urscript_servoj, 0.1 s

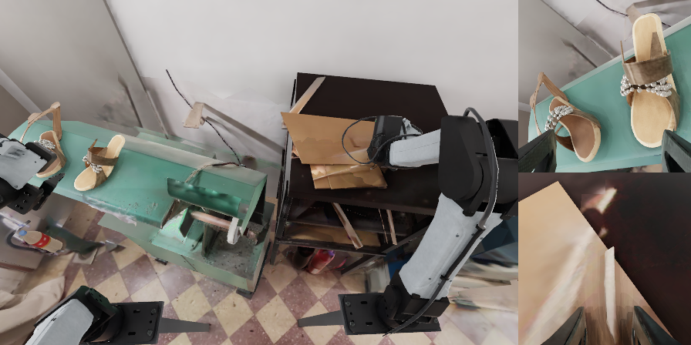R joints -8 117 58 13 35 31, 447 -467 333, 49 -64 -59, -80 -60 -1, 30. L joints 43 54 44 -29 36 70, 272 427 527, 86 -1 -51, -36 -71 -60, 68. Camera -22 -4 934, 55 -3 -83, -4 -100 2
servoj([-0.1315, 2.0409, 1.0081, 0.2243, 0.6101, 0.5475]) # right
rq_move(176) # right
servoj([0.7493, 0.9442, 0.7704, -0.5071, 0.6301, 1.2204]) # left
rq_move(79) # left

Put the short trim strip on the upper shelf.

servoj([-0.1312, 2.0415, 1.0117, 0.2104, 0.6054, 0.5491]) # right
rq_move(174) # right
rq_move(77) # left
